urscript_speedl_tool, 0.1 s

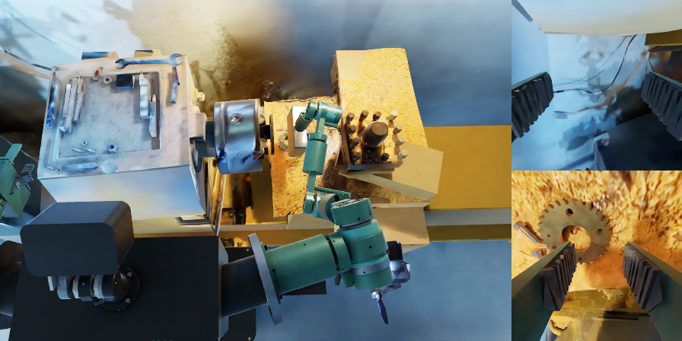R 136 1299 556, -13 99 5, 1 5 -100, 41. L -690 1085 416, -1 38 93, -1 93 -38, 80. Camera 1308, 1 94 33, 100 -1 0

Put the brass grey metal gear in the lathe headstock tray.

speedl(in_tool([-0.003, -0.007, -0.002, 0.00, 0.00, 0.00]), a=5) # right
rq_move(126) # right
speedl(in_tool([0.000, 0.000, 0.000, 0.00, 0.00, 0.00]), a=5) # left
rq_move(0) # left
